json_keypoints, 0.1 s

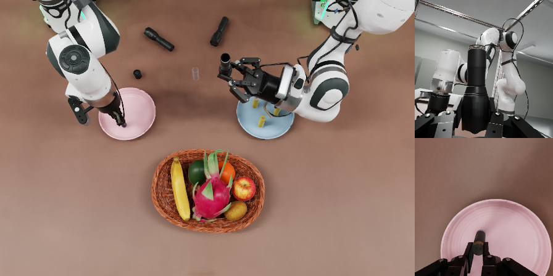R 443 -275 76, 0 -1 -100, -84 -54 0, 17. L 386 67 274, -22 -91 35, -94 30 16, 37. Camera 856 33 1050, -33 -2 -94, 0 100 -2
{"right": {"points": [443.7, -274.2, 196.3, 459.2, -264.7, 76.2, 427.8, -285.1, 76.4]}, "left": {"points": [412.7, 176.4, 231.4, 358.8, 76.0, 278.6, 412.8, 58.9, 269.1]}}

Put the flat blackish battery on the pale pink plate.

{"right": {"points": [445.2, -273.3, 193.5, 453.0, -268.3, 73.5, 436.2, -279.2, 73.6]}, "left": {"points": [412.9, 176.3, 231.3, 376.4, 70.4, 275.5, 395.2, 64.5, 272.2]}}
